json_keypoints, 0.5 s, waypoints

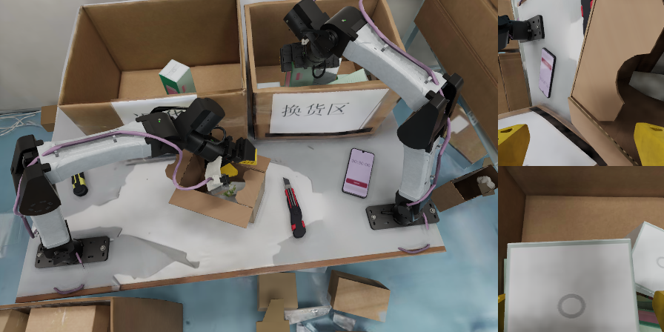R 396 -233 249, 58 -3 -81, -1 -100 2, 93. L 131 -29 175, -20 -71 -68, 4 69 -73, 73. Camera -205 -24 865, 44 -3 -90, -11 -99 -2
{"right": {"points": [326.5, -229.5, 347.3, 396.6, -176.0, 248.1, 395.4, -289.3, 250.9]}, "left": {"points": [154.7, 55.4, 256.5, 132.2, 2.4, 141.5, 128.9, -61.2, 208.7]}}

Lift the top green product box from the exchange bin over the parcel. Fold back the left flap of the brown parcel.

{"right": {"points": [337.8, -226.7, 327.0, 404.2, -174.6, 227.1, 405.1, -278.8, 227.7]}, "left": {"points": [144.0, 35.7, 235.3, 121.8, -15.4, 119.1, 118.6, -80.8, 186.4]}}
